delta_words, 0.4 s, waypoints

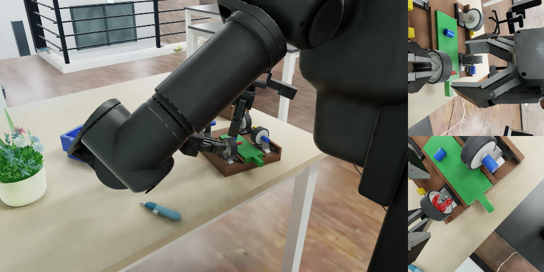R 84 426 832, -24 97 -10, -18 -14 -97, 74. L 37 465 808, 81 43 41, 44 1 -90, 13. Camera 551, 0 47 88, 100 0 0

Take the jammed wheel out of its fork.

R left 2 up 1 tipaway 9 ccw 37 tipleft 4 open 1 L away 1 tipaway 0 close 13
